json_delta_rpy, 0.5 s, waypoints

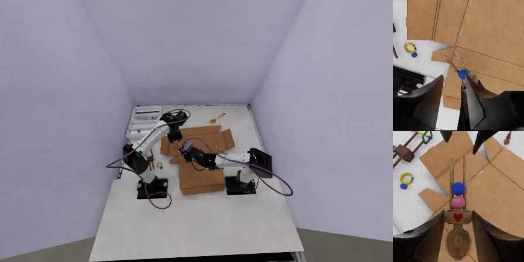R 183 77 143, 61 68 -41, 75 -66 4, 40. L 244 138 200, 24 15 -96, 37 -93 -5, 33. Camera -167 16 957, 54 -3 -84, -3 -100 1

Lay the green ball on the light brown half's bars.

{"right": {"rotation": {"roll": 0.1, "pitch": 0.0, "yaw": 0.0}, "grip": 0.00}, "left": {"position": {"x": 54.5, "y": 119.7, "z": -29.0}, "rotation": {"roll": 2.6, "pitch": -8.6, "yaw": -6.0}, "grip": 0.43}}
